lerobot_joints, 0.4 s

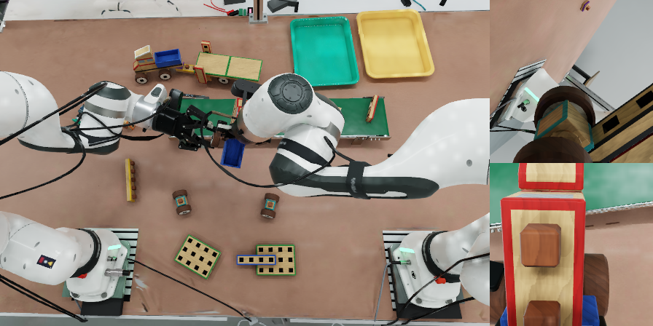R joints 49 5 15 -120 -6 145 76, 285 61 298, 19 32 -93, -11 -94 -34, 53. L joints -19 3 -3 -145 -88 102 21, 307 126 256, -29 -93 -20, 54 -34 77, 52. Camera -22 4 1024, 31 4 -95, 1 -100 -4
{"right_j1.pos": 49.3, "right_j2.pos": 4.6, "right_j3.pos": 14.9, "right_j4.pos": -119.8, "right_j5.pos": -5.5, "right_j6.pos": 145.3, "right_j7.pos": 75.9, "right_grip.pos": 59, "left_j1.pos": -19.4, "left_j2.pos": 3.3, "left_j3.pos": -2.8, "left_j4.pos": -145.5, "left_j5.pos": -88.2, "left_j6.pos": 101.7, "left_j7.pos": 21.3, "left_grip.pos": 58}

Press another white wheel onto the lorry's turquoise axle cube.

{"right_j1.pos": 49.3, "right_j2.pos": 4.6, "right_j3.pos": 14.9, "right_j4.pos": -119.8, "right_j5.pos": -5.5, "right_j6.pos": 145.3, "right_j7.pos": 75.9, "right_grip.pos": 14, "left_j1.pos": -19.8, "left_j2.pos": 4.1, "left_j3.pos": -3.1, "left_j4.pos": -144.7, "left_j5.pos": -89.7, "left_j6.pos": 102.7, "left_j7.pos": 19.6, "left_grip.pos": 14}
